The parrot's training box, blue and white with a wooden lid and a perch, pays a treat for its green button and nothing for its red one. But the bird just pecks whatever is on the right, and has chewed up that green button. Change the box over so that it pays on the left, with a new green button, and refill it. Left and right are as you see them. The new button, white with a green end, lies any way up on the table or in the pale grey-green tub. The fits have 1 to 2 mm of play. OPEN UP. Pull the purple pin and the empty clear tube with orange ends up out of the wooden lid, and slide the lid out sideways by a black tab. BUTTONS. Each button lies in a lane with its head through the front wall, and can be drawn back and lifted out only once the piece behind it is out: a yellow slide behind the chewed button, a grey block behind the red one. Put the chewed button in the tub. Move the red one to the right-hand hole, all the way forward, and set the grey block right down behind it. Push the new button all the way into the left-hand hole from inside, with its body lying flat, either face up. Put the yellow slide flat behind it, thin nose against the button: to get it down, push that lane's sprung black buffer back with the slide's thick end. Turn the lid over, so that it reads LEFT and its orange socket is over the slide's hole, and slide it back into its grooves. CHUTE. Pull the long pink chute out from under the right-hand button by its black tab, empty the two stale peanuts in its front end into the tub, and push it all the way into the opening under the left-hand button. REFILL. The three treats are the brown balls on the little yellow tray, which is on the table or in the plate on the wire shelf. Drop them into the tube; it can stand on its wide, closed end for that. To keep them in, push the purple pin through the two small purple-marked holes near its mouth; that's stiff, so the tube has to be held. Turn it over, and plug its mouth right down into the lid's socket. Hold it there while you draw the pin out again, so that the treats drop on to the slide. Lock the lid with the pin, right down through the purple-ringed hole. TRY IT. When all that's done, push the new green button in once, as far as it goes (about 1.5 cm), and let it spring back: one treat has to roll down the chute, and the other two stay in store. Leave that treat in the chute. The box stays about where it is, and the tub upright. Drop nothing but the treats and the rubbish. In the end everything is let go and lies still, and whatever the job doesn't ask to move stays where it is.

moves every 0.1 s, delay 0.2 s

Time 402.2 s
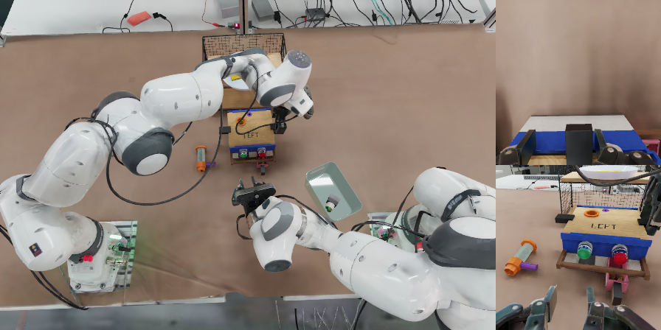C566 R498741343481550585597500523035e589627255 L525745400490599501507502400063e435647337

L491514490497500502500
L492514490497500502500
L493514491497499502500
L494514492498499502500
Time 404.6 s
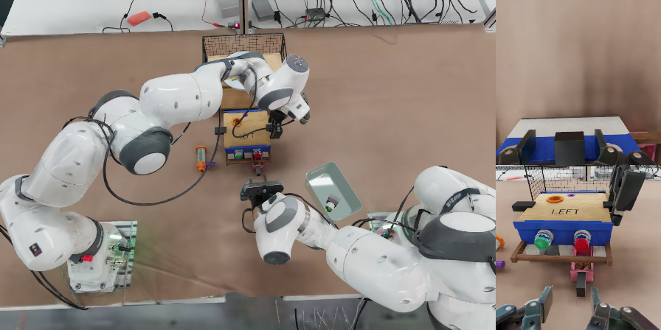C566 R508750349493555583600500509045e586628257 L521748396486599498506499400063e434646336

R498510502 L523452505502499497500
R495507496 L523458507502499496500
R494506494 L520454504503499494487
R494505496 L517451502503500494487
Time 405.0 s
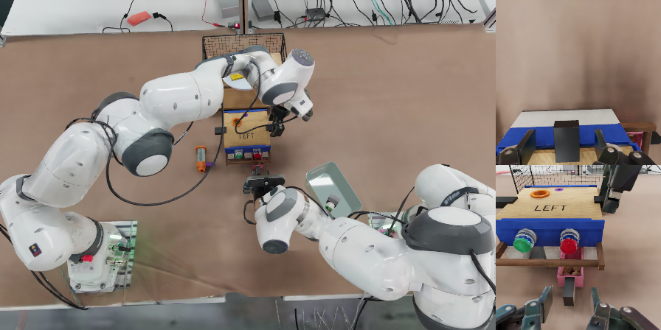C566 R511753354496557582600499506045e582630260 L521742396483598496507497400063e435647336

R494504497 L512445499503500493487
R496503499 L511453499502500494500
R497502501 L499462490502500494477
R499501502 L486471483502500494478
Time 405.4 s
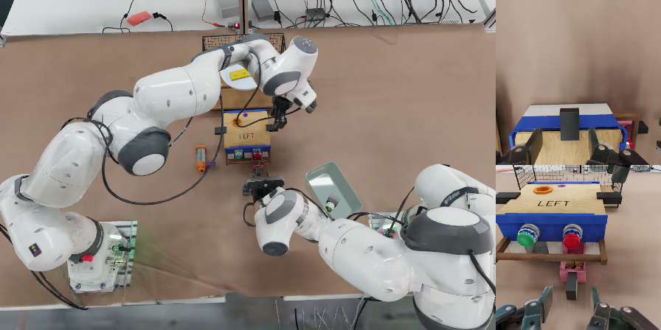C566 R510754352495557582600499507045e582630260 L523731396485599497508498400050e434643335

L476476477502500493478
L481479482503500493493
L476481480503500493477
L474484478503500492477
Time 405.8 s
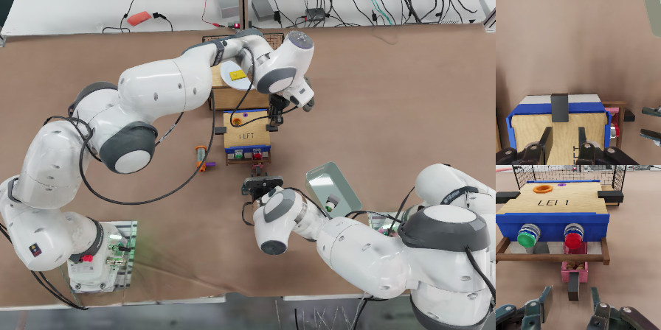C566 R509754353495558582600500506045e581630261 L518725391487599496507497400028e429633332

L472488475503499491477
L481489481503500491487
L480493481503500491500
L481497480504500490500
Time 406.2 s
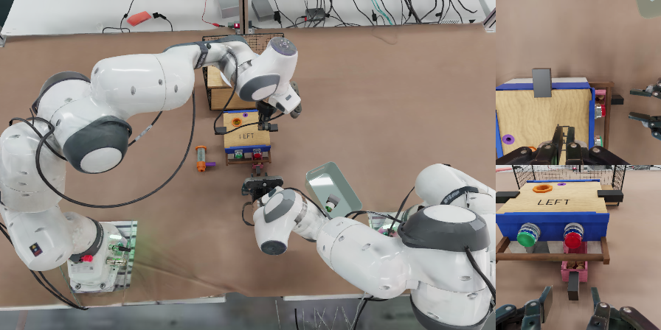C566 R509755353495558582600500506045e581630261 L509724384488599496507497400005e421620327

L480502478504500490500
L486512482503500490490
L495516489503500490496
L504516496503500490496
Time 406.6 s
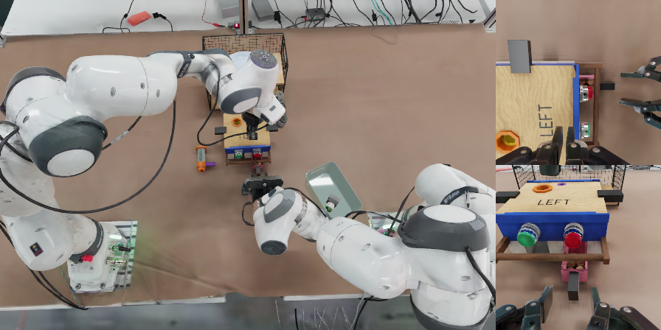C566 R509755353495558582600500506045e581630261 L499728377491600496508497400005e414612322

L512512501503501491500
L517508504503501492500
L521499506503501492500
L524494507504501493500
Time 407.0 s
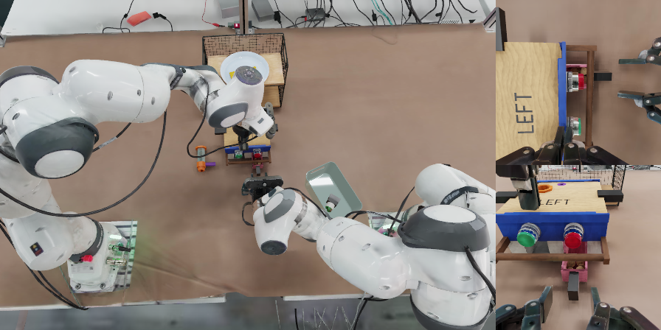C566 R509755353495558582600500506045e581630261 L493737373493600496509497400000e411610320

L525494508503501493500
L526496509503501493500
L526499509503501493500
L526502509504501493500
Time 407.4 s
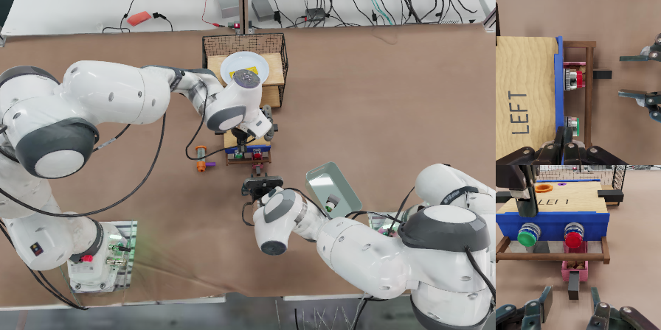C566 R509755353495558582600500506045e581630260 L492738372493600496509497400000e411610321

L526504509504501493500
L526507509504501493500
L526507509504501493500
L526510509503501493500
L526513509503501493500
L526513509503501493500
L526513509503501493500
L526513509503501493500
L526513509503501493500
L526513509503501493500
L526513509503501493500
L526513509503501493500
L526513509503501493500
L526513509503501493500
L526513509503501493500
L526513509503501493500
L526513509503501493500
L526513509503501493500
L526513509503501493500
L500500500500500500500
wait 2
L503495501
L506495502
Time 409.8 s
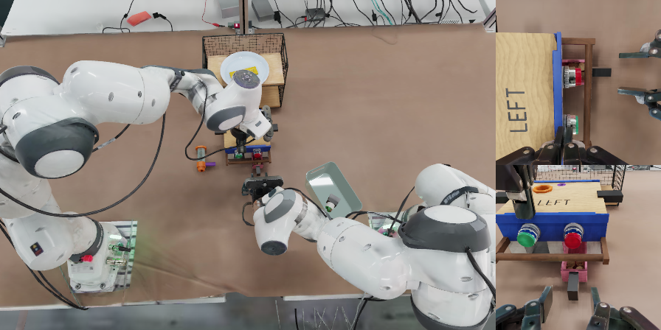C566 R509754353495558582600500506045e582630260 L491738372492600495509496400000e411610321

L512492506502500496500
L515490508503500496500
L516488509503501495500
L517488510503501495500
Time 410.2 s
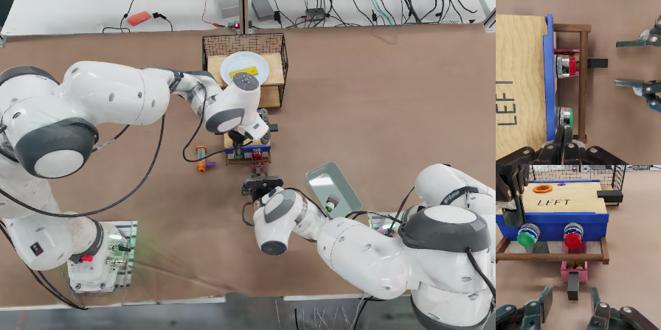C566 R509754353495558582600500506045e582630260 L488740370489599493509494401000e411610320

L518487510503501495500
L517488509503501495500
L516490508503501496500
L510494505502501497500
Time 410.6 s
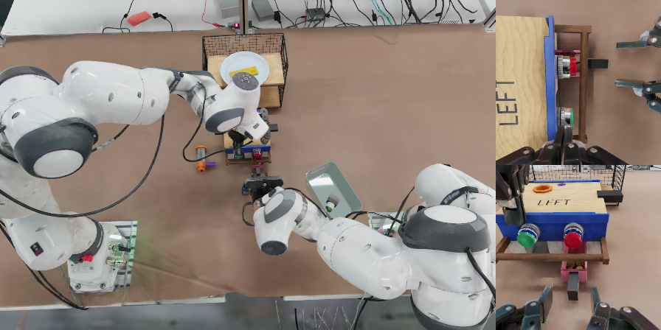C566 R509754353495558582600500506045e582630260 L489739370491599494510495401000e411609320

L506498502
L502501500
L500502499
L500502499
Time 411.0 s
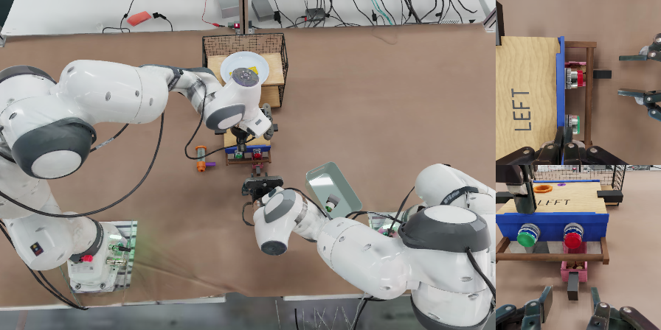C566 R509754353495558582600500506045e582630260 L492737372494600496509497400000e410609320

R500504505 L500504499
R499508511 L500505499
R499511515 L500507500
R497514517 L500508500
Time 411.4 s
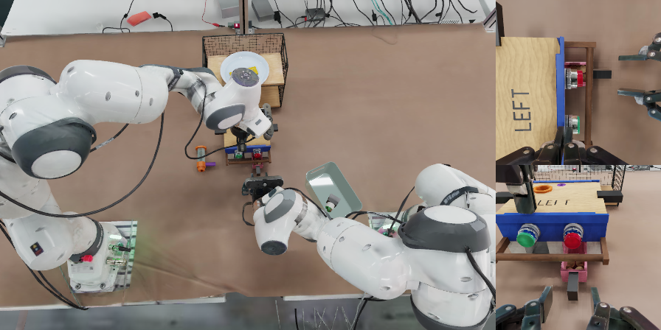C566 R510755353495557582600499506045e581631260 L492737372494600496509497400000e410609320

R495514515 L500509500
R493513514 L500510500
R490511511 L500510500
R490510510 L500511500
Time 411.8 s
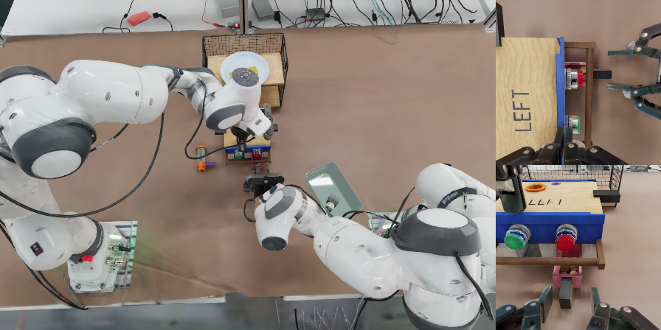C566 R511757357497557582600498505045e579633260 L492737372494600496509497400000e410609320

R490510509 L500511500
R490510507 L500511500
R491509505 L500511500
R491507503 L499512501
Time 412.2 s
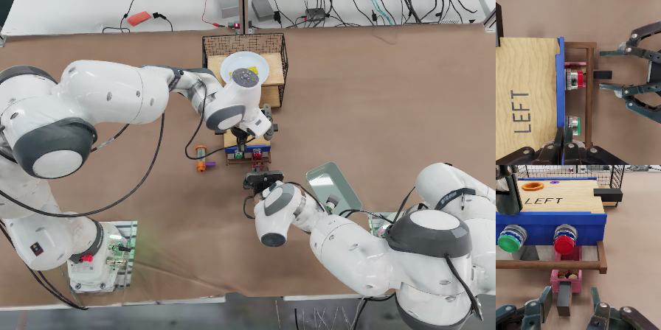C566 R511758360497556583600498505045e577636260 L492737372494600496509497400000e411609320

R491507502 L499511501
R491506501 L499511501
R492506501 L499510500
R493506501 L499509501
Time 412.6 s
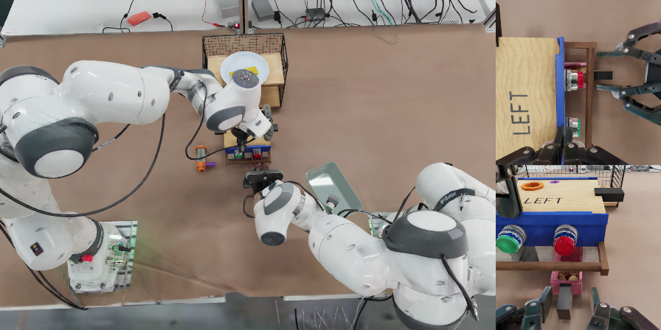C566 R511759361496556583600499505045e577637260 L492738372494600496509497400000e411610321

R496505501499499501460 L499509501
R497503500500499500460 L499509501
R499501500501499500460 L499509501
R499499499501499500471 L499509501
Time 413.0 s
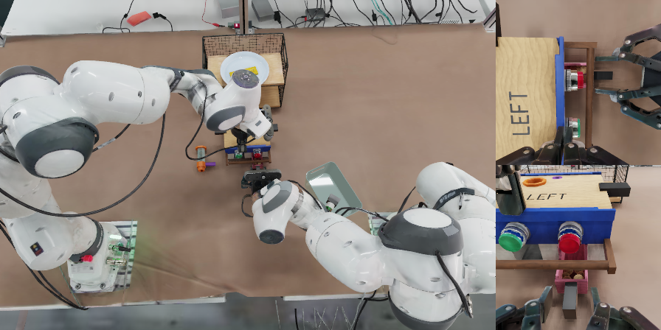C566 R509760361496558582600500505038e575637261 L492739372494600496509497400000e411610321

R500499499500499500486 L499509501
R500498499500500500486 L499508501
R500498499500500500486 L499508501
L499508501
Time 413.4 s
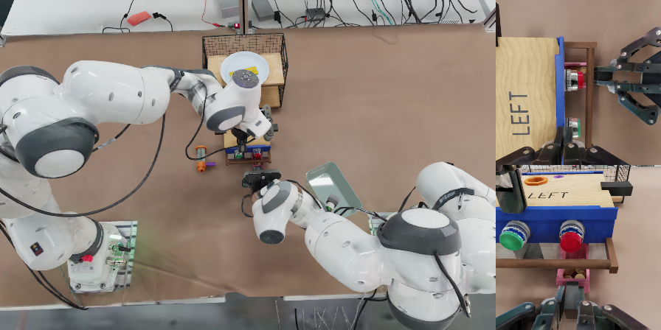C566 R509761361495557582600500506015e575638261 L492739372494600496509497400000e411610321

L499508501
L499509501
L499508501
L499509501
L499509501
L499508501
L499508501
L499508501
L499508501
L499509501
L499508501
L499508501
L499508501
L499508501
L499508501
L499508501
L499508501
L499509501
L499508501
L499508501
R502500497 L499508501
R502501494 L499509501
R502501492501500500490 L499509501
R502502490 L499508501
R502502488 L499508501
R502503486 L499508501
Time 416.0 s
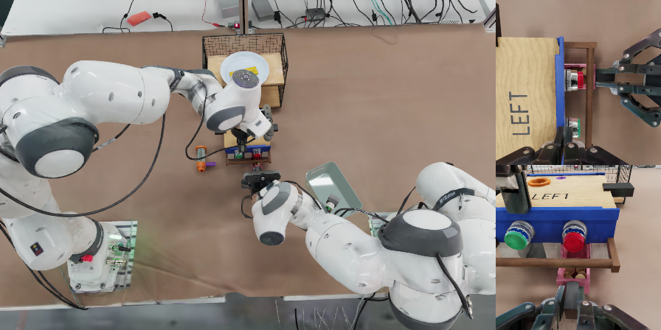C566 R508760360494557582600500507015e576638261 L492739372494600496509497400000e411610321

R501503485 L499508501
R501503485 L499508501
R501503483 L499508501
R502504482 L499508501
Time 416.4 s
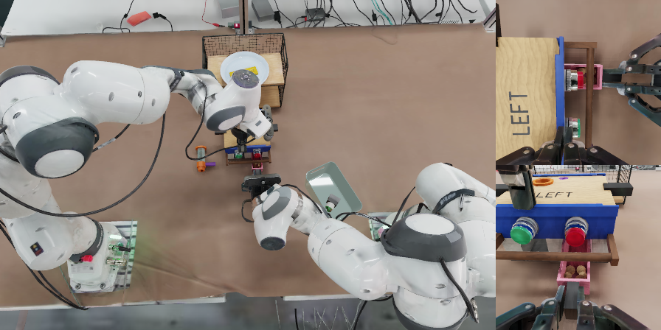C566 R508760357494556583600500508015e577637259 L492739372494600496509497400000e411610321

R502504482 L499508501
R502504483 L499508501
R503505485 L499508501
R503505485 L499508501
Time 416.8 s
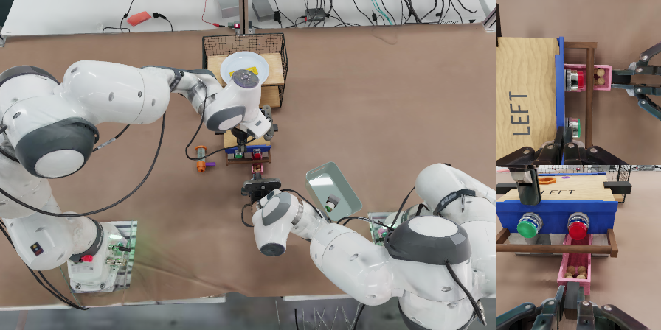C566 R508760354494555583600500508015e578637258 L492739373494600496509497400000e411610321

R503505484 L499508500
R503505483 L499508501
R503505484 L499508501
R503505484 L499508501
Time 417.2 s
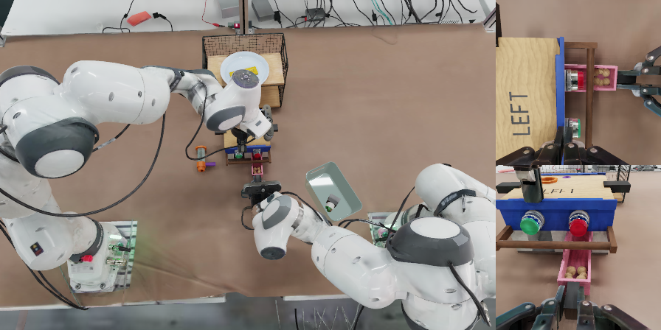C566 R508760352494555583600500508015e579636257 L492739373494600496509497400000e411610321

R503505484 L499508501
R503505484 L499508501
R503505484 L499508501
R503505484 L499508500
R503505484 L499508501
R503505484 L499508501
R503505484 L499508501
R503505484 L499508501
R503505484 L499508501
R503505484 L499508501
R503505484 L499508500
R503505484 L499508501
R502505489 L499508501
R501504492 L499508501
R500504495 L499508501
R500504495 L499508501
R499503498 L499508501
R498503501 L499508501
R498503504 L499508501
R497502507 L499508501
R497502506 L499508501
R497502506 L499508501
R497502506 L499508501
R497502506 L499508501
R497502506499501500514 L499508501
R497502506499501500511 L499508501
R497502506499500500511 L499508501
R497503504 L499508500
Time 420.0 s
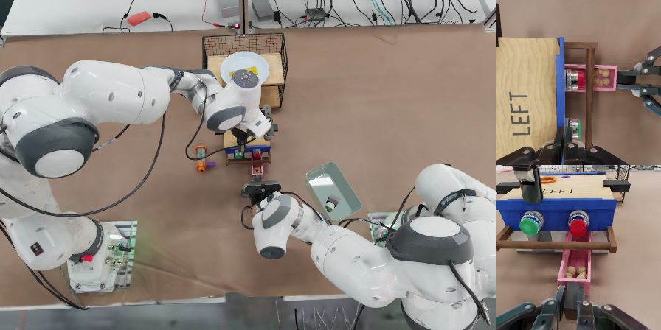C566 R508760352494555583600500507018e579636258 L492739373494600496509497400000e411610321

R499504499 L499508500
R500504494 L499508501
R501504493 L499508501
R501503494 L499508500
